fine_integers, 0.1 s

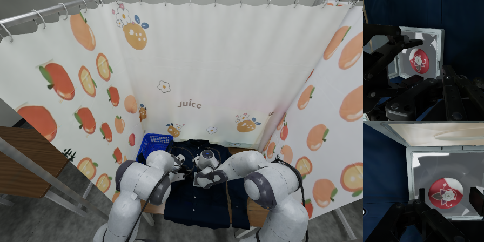R 454 -74 18, 0 5 -100, -99 12 0, 64. L 463 -8 26, -7 -65 -75, 9 75 -66, 0. Camera -50 42 1152, 70 3 -71, 4 -100 -1
45382,-7375,1760,-20622,23221,563,6404,46302,-806,2556,-1673,-29001,10890,48

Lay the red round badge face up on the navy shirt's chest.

45233,-7494,1832,-20632,23218,571,5289,46302,-806,2556,-1678,-28991,10871,21
